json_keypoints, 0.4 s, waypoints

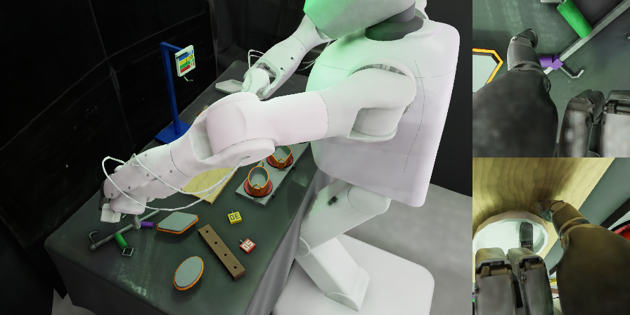R 407 -20 25, 6 6 -100, -44 -89 -8, 19, tips -42 -82 196, -40 -107 195, -24 -79 95, -4 -81 90, 15 -87 80. L 542 457 67, 13 30 -95, 89 -45 -2, 94, tips -59 47 196, -61 158 195, -25 78 98, -4 80 93, 15 85 83. Camera -16 879 870, 32 -66 -68, -90 -43 -2
{"right": {"points": [399.7, -26.8, 144.4, 415.4, -2.4, 26.4, 398.4, -37.0, 23.3], "thumb": [-41.5, -82.2, 196.3], "index": [-39.9, -107.1, 194.9], "middle": [-23.8, -79.3, 95.3], "ring": [-4.0, -81.5, 90.4], "little": [15.0, -87.0, 80.5]}, "left": {"points": [526.0, 420.9, 180.5, 592.6, 431.0, 66.0, 490.8, 482.1, 68.0], "thumb": [-59.2, 46.7, 196.4], "index": [-60.8, 158.3, 195.1], "middle": [-25.2, 78.2, 97.8], "ring": [-4.1, 79.9, 93.1], "little": [14.8, 84.7, 82.9]}}

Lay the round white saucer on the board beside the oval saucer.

{"right": {"points": [400.2, -27.0, 169.8, 416.7, -1.0, 51.9, 398.2, -38.6, 48.5], "thumb": [-41.2, -82.8, 196.0], "index": [-39.7, -106.5, 194.7]}, "left": {"points": [526.0, 420.8, 180.5, 592.7, 430.7, 66.0, 490.8, 482.0, 68.0]}}
